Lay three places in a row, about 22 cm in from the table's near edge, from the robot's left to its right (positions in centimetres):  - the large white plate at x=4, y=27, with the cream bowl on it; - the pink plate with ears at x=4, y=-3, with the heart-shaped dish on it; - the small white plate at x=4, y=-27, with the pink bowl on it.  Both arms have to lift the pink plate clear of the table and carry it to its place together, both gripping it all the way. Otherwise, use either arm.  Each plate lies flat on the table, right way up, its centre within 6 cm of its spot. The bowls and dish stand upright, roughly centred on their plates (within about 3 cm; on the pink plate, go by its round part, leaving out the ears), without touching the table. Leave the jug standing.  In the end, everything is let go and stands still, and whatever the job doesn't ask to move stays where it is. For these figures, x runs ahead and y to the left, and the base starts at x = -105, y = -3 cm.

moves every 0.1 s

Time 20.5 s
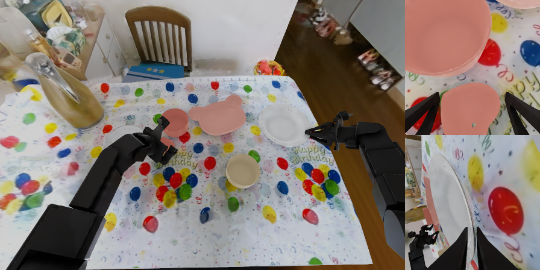C560 R597648337431559542551581470007e609591246 L469652327539579547577500436076e420605233

R490503500500499502489 L499501501500499500471
R490503500 L498501501500499500491
R490503500 L498501500500499500491
R491503500 L498501500500500501491
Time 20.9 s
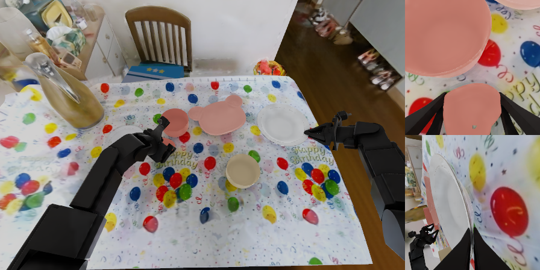C560 R596648337430558542550581470003e609592247 L469652327539579547577500436066e420605233

R494498499 L498497500
R498493499 L498492500
R499482499 L499480500
R500473498 L500470501
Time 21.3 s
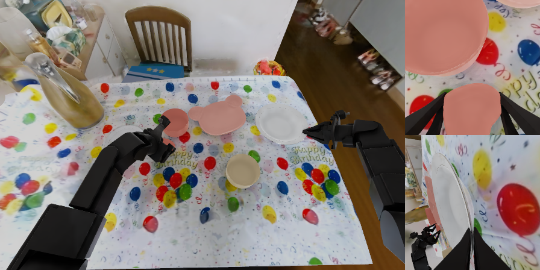C560 R594646337430559540549581467003e609592246 L469650326538581545577499436066e420605234

R502470499503499500497e515493487 L499468503503499499490
R504470502504500500497e517490490 L497473503503499499490
R510480500503499496497 L497484502
R508486501504499498497 L496490502
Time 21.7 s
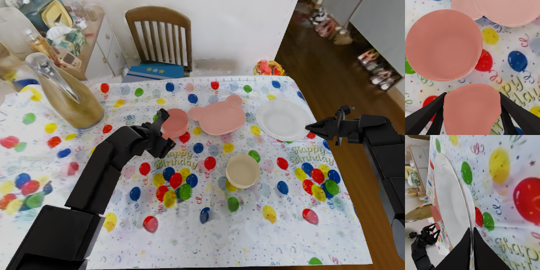C560 R593639337430558540549581469003e612591243 L470643327539580546577500436066e420605233

R504493499 L495495501
R504494499 L495495501
R505494499 L495495501
R505495499 L495495501
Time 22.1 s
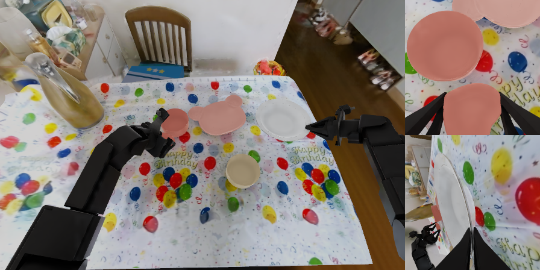C560 R593639337429558541549582469003e612590243 L470642327539579547577500436066e420605233

R505495500 L497497500
R504495501 L497498500
R502497501 L497499500
L497500499
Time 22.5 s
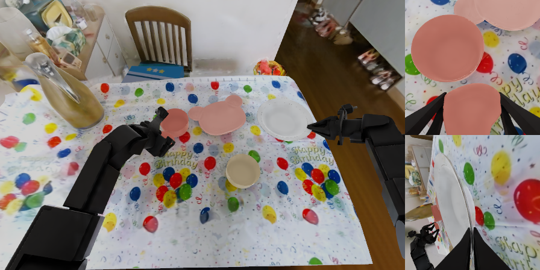C560 R594638337429558541549582470003e612590243 L469641328539579547577500436066e420605233

L498501499
hold
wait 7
L507490505
L515480509500499500490
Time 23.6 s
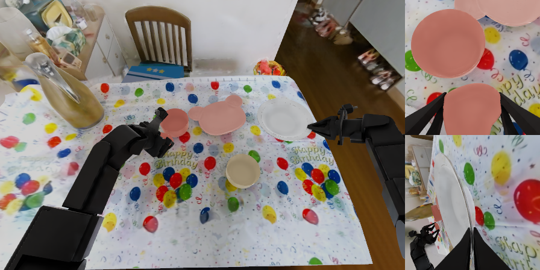C560 R594638337429558541550582470003e613590243 L468641327537581546578500437066e421605234

L535463522
L554450532503499497490
L569453538504500496490
L572465537504500497490
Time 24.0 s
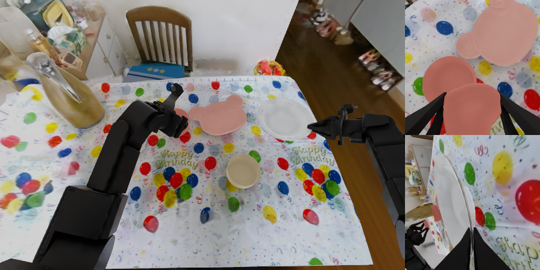C560 R594638337430558541550582470003e613590243 L484626339535580549581501441066e433607246

L573487536
L573503535499500499490
L568524532
L565536528498501499490
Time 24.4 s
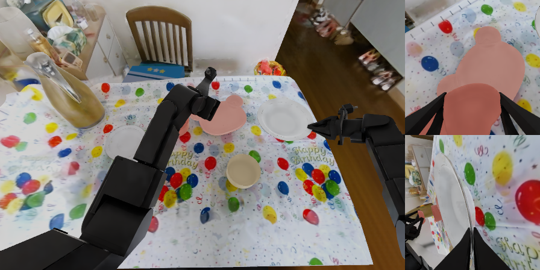C560 R594638337430558541549582470003e613590243 L507627353535577553582501443066e450605261

L551550521496500501490
L543555515496500501490e524483532
L530548507496501502490e513485526
L518540501496503503490
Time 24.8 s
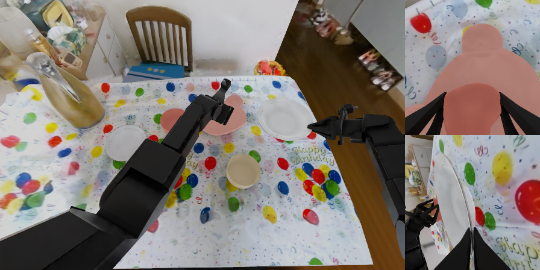C560 R594638337430558541549582470003e613590243 L518645359534578552583500445066e458600270

L512526499
L512517498
L513505499500502500520
L514498500501502500520
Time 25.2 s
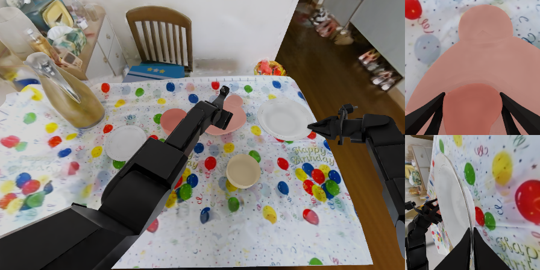C560 R594638337430558541549582470003e613590243 L518652359534579551584500445070e459599271

L513497499500502500515e503496507
L511498499e502496507
L508498501501502502500
L504498503
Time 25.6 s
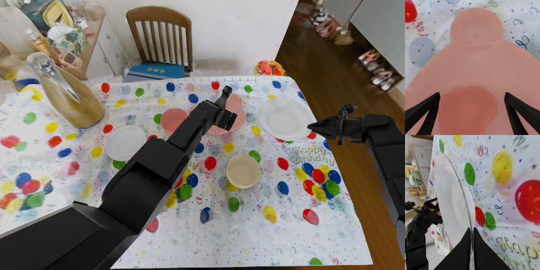C560 R594638337430558541549582470003e613590243 L520651359534579551583499445084e459598272

L505499501
L505499500
L505499499
L504499499
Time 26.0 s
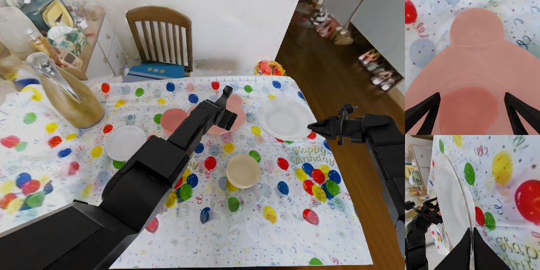C560 R594638337430558541549582470003e613590243 L521651359534579551583500444084e459598273

L504498500
L503499500
hold
hold
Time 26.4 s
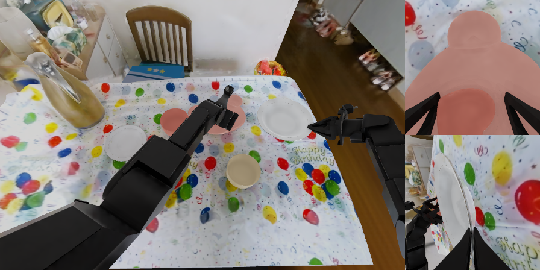C560 R594638337430558541549582470003e613590242 L522651359534579551583500444084e459598273

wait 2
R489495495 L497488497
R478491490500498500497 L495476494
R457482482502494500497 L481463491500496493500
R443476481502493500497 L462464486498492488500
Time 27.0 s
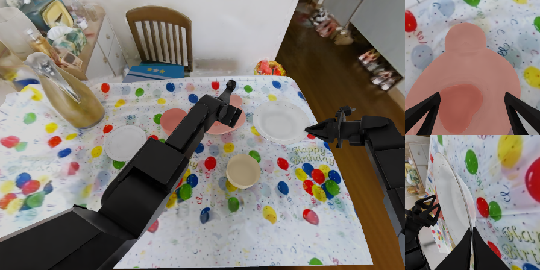C560 R588635332430560539550580468001e612592237 L522641355537580547583494445084e457600269

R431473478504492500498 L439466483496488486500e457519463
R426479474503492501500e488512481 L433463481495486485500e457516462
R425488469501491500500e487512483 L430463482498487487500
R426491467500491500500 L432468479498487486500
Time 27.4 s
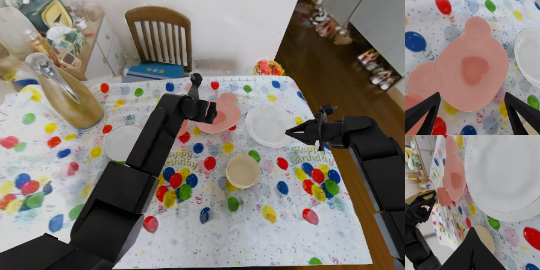C560 R564626324427559535552581474000e609595230 L500629347547575546587470460084e444606257

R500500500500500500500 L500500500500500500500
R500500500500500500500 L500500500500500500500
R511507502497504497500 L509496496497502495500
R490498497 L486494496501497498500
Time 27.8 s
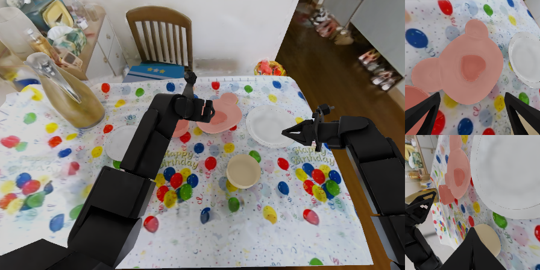C560 R563625324427558536552581474000e608596229 L501627346550574545586466461084e444607254

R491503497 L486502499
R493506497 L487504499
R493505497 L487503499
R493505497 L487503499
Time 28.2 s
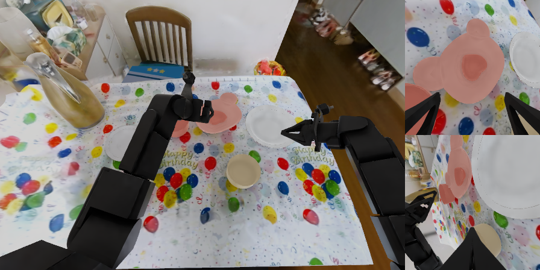C560 R562625323427558535553581475000e608596229 L499627345549574546586466462084e443607253

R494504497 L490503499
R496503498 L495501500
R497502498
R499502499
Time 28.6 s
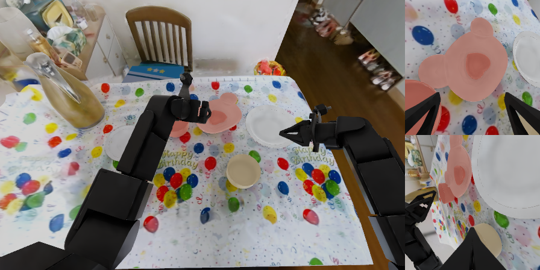C560 R561625323427558535553581475000e608596229 L498628345549574546586467463084e443607253

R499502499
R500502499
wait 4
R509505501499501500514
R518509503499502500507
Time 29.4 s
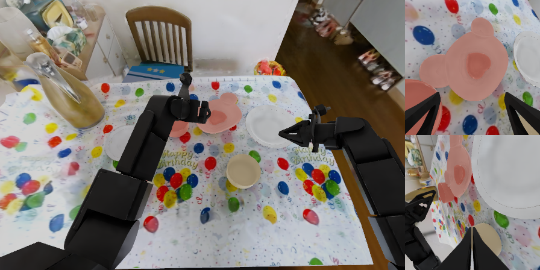C560 R562626323427558535553581475004e608596229 L498628345548574546587467463084e442607253

R536517506499504500510
R550521508499505500500
R560525509497507500516
R562525512497508499513
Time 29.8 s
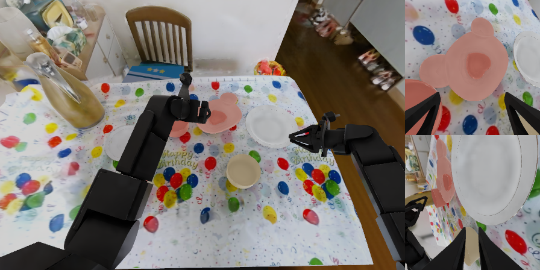C560 R576636324428558537552581473019e610594229 L498628345548574546587467463084e442607253

R551520514499506500509
R542513515500505500500
R528509513500504500500
R518507511
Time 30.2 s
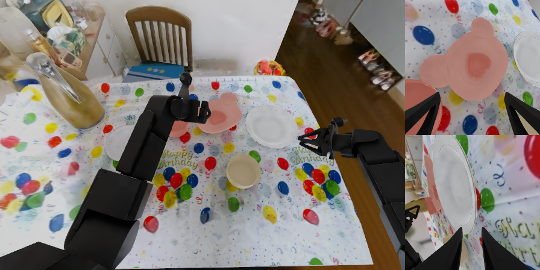C560 R586643326429559539550581470024e611593232 L498628345548574546587467463084e442607253

R511500510
R507496509
R505493507
R505493507
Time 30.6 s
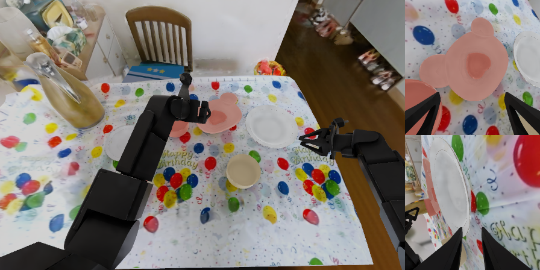C560 R588644327429559539550581469024e612593233 L498628345548574546587467463084e442607253

R505493507
R504495506
R504497503
R504498501
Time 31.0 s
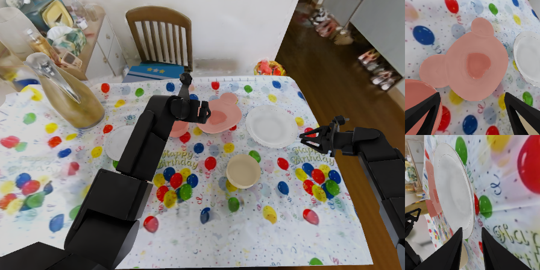C560 R588643328429558540550581470024e612593234 L498628345548574546587467463084e442607253

R503498500
R503499500
R501499500
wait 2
R496503507
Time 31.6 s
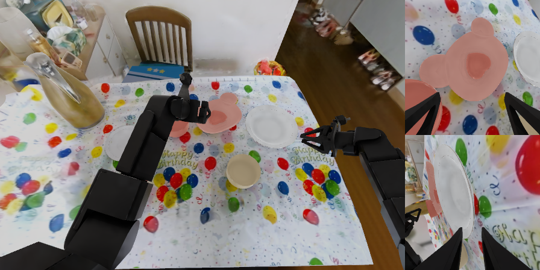C560 R589643329430558540550581470024e612592235 L498628345548574546587467463084e442607253

R492506513
R486510515
R480515512
R476518507
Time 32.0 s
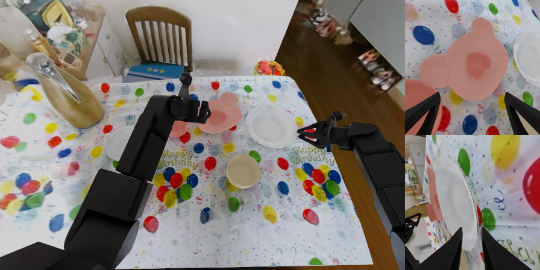C560 R587645334430558541550581470024e610593240 L498628345548574546587467463084e442607253

R478516505
R485511503
R488508502
R490507501500499501475
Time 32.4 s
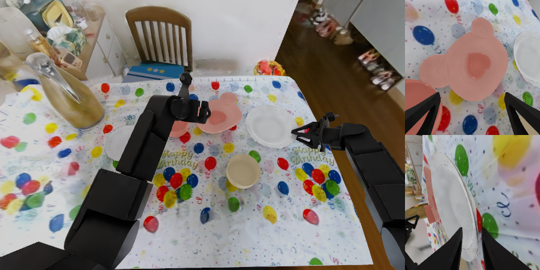C560 R584647335430558541550581470018e608594242 L498628345548574546587467463084e442607253

R490505501500499501475
R491505500499500501489
R490504500
R490504500
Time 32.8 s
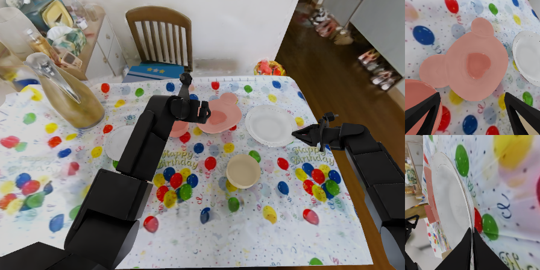C560 R584647336430558541550582470002e608594242 L498628345548574546587467463084e442607253

R490504499
R492500499
R495495498
R498484498
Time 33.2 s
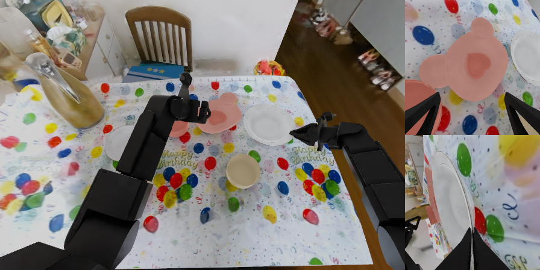C560 R582646336430558541548581468001e607594242 L498628345548574546587467463084e442607253

R499473499
R500472498503498499499
R505471501504499499499
R509479502504500499499
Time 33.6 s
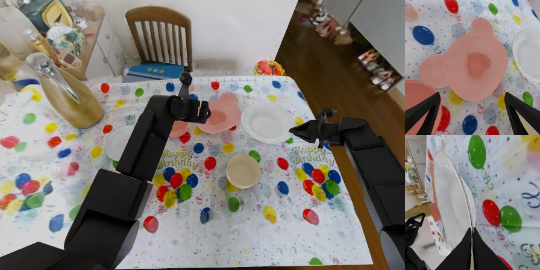C560 R579640336429559539549581468001e608594240 L498628345548574546587467463084e442607253

R509485502504500499499
R506492500
R506493500
R506493500
R506493500
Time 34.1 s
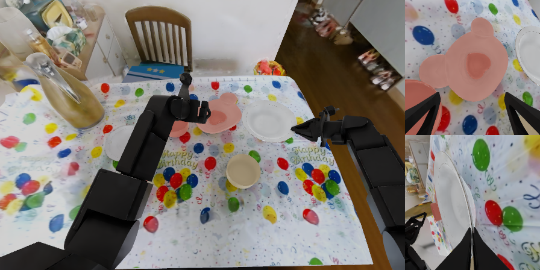C560 R580639336429558540550581469001e609594240 L498628345548574546587467463084e442607253

R506494500
R504496500
R501498500
hold
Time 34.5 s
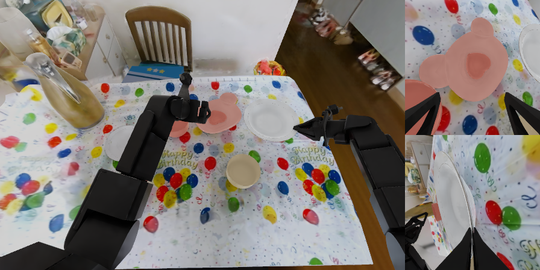C560 R581638336430558541550581470001e609594239 L498628345548574546587467463084e442607252

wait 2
R491496496 L491500496499498498500
R483491492500498500499 L482500492498496496500
R465484485501495500499 L466501486496493492500
R453479482501494500499 L456500482496491489500
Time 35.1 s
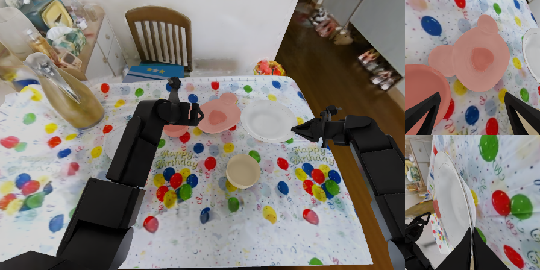C560 R576634332429559539550581469001e609595235 L489628341552572546586458470084e439608246

R438477475502492500499 L444501479495489488496
R428478472502492501499 L439502476494488487500
R422482469502491502499 L437504476494486487478
R424484469502490501499 L438505475494486486480
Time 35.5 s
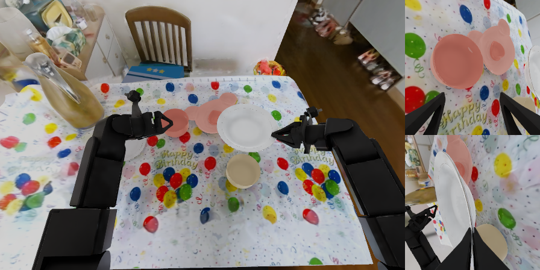C560 R553627321427559533553580473001e604599229 L466629332558566549579439489065e430609231

R426487469502491501499 L439508475494486485472
R426490469502492502499 L437510476493486486483
R424495468501492502499 L437513475492486485470
R424497467501491502499 L437516475491485484481
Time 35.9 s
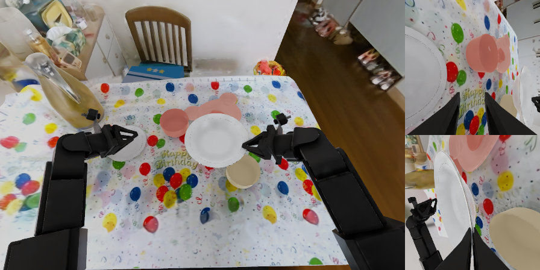C560 R527625310424559527555580479001e594604227 L442631322562557555563423508026e424607218

R426499467501491502499 L437520474491486485486
R427501467501491502499e458517495 L438521474492487487500e476488480
R426506466500492502499e454516493 L442522476492488488500e475487484
R425509466499493503499 L446525476491489489500
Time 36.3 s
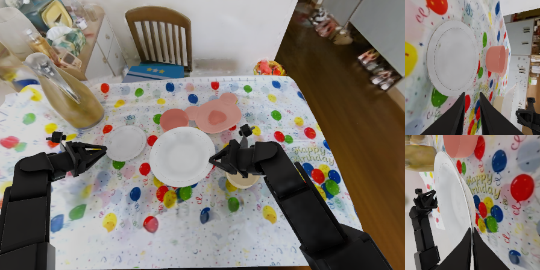C560 R502626299422559521557581485001e581609226 L419637313562551560545415525018e416603211

R429517466499492502499 L461523485494490489500
R434525468498493501499 L472524489495492491500
R443529471497493500499 L487522497497496494500e489495503
R450528474498493501499 L496518503498498497500e489496507
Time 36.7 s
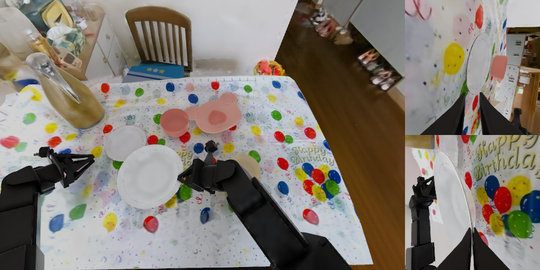C560 R481634289419558514557582490001e570612224 L409644309561548563534412533018e413602210

R466527484499496500499 L503513502
R477528488 L507506503
R486524491 L506502505
R489520492 L506501505
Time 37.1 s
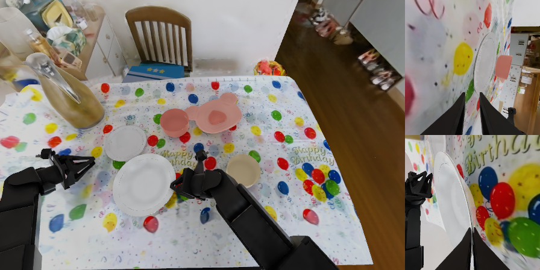C560 R476644286420558512558581491001e567612224 L409646309561549562535413535018e412601211

R489515495 L506501505e495498503
R490512495 L506501505e494497502
R490508496498500501527 L502501502
R491505496498500500527 L499500501
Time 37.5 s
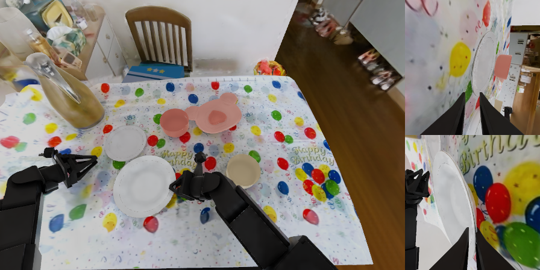C560 R475647286419558513557582492016e566612224 L410646310562548562534412534018e411600211

R491504495498499500520
R492503495
R493504496
R493504496
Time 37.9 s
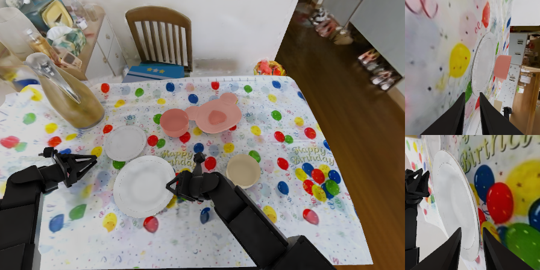C560 R474647286419557512557582491027e566612224 L410646310562548562534412534018e410600211

R495503497
R497502497
R498502499
R499501499
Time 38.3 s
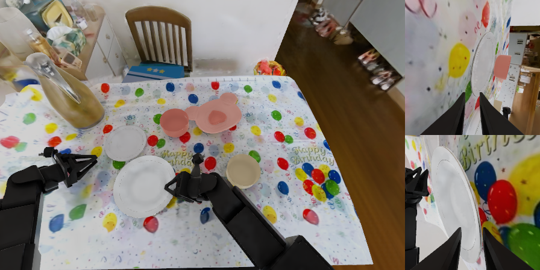C560 R473647285419558511557582491027e565612224 L410646310562548562534412534018e410600211

hold
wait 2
R510493499 L502504501
R520486497 L503508502
R538475502506499496500 L505510503
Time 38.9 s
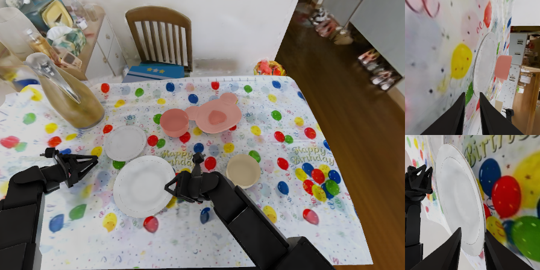C560 R476644284419558510557581491027e568612224 L410647311562548562534412534018e410600212

R555473506509497491500 L506510504500501500500
R565472518515495485500 L507511503
R565472526518493482500 L507512503
R562476531520491481507 L507512503500501499500
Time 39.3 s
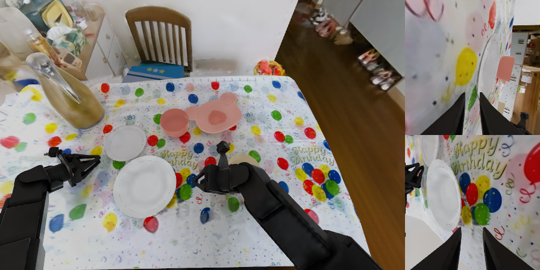C560 R499636289432572514573567509029e585608227 L411650312562548562535412533018e410600214

R559482529521490479507 L508512503
R560490524520489477510 L507510502
R560492524520489478506e546473516 L507507500
R563493525518491479505e544471510 L507505499
